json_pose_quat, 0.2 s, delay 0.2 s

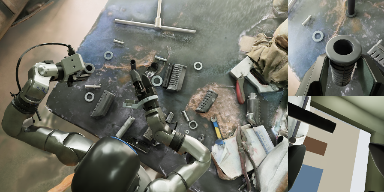R 304 107 121, 62 79 0, -32 25 91, 82. L 222 268 135, 59 -35 -72, -63 -76 -15, 33. Camera 97 -35 857, 20 12 -97, 51 -86 0
{"right": {"position": [0.304, 0.107, 0.121], "rotation": [0.366, 0.087, 0.701, 0.606], "gripper": 0.082}, "left": {"position": [0.222, 0.268, 0.135], "rotation": [0.058, 0.863, -0.341, 0.367], "gripper": 0.033}}

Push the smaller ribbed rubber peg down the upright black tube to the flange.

{"left": {"position": [0.292, 0.193, 0.184], "rotation": [0.214, 0.774, -0.327, 0.499], "gripper": 0.000}}
